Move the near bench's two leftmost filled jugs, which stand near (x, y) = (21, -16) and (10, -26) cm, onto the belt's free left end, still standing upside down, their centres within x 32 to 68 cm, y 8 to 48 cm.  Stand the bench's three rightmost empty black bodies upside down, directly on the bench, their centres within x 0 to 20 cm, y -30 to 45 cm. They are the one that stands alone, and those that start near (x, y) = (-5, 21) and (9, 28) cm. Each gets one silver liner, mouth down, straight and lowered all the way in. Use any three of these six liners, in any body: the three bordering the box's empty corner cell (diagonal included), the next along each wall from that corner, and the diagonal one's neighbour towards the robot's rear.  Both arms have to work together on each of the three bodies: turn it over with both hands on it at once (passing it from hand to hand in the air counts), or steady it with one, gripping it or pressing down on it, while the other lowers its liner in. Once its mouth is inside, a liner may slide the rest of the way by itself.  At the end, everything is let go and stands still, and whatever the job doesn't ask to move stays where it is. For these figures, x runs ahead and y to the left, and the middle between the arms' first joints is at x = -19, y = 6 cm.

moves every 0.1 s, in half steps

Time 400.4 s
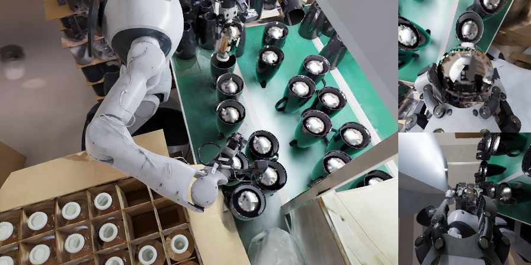C563 R538685350552501585500600499068e438656325 L531699466510593465420486441104e500654562

L493546560524506484490
L495558545518506487490
L496570527511504494490e488490512
L496576515e493494507
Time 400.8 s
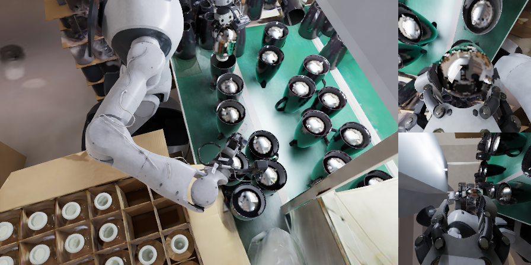C563 R538685350552501585500600499068e437656325 L530710473516595474417498444104e497652565

L502546512
L503540508
L505544503
L499550504
